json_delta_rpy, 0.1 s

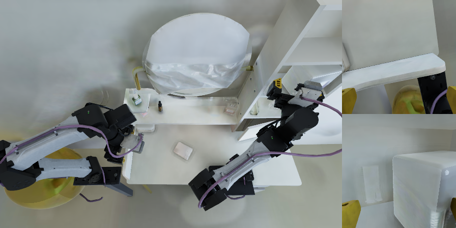R 211 -458 397, 93 -33 16, -34 -94 4, 93. L 72 142 190, -5 -19 -98, -97 23 0, 94. Camera -172 -37 878, 50 0 -87, -1 -100 -1

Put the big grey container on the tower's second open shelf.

{"right": {"position": {"x": 2.8, "y": 0.6, "z": -0.8}, "rotation": {"roll": 0.2, "pitch": 0.0, "yaw": 1.3}, "grip": 1.00}, "left": {"grip": 1.00}}
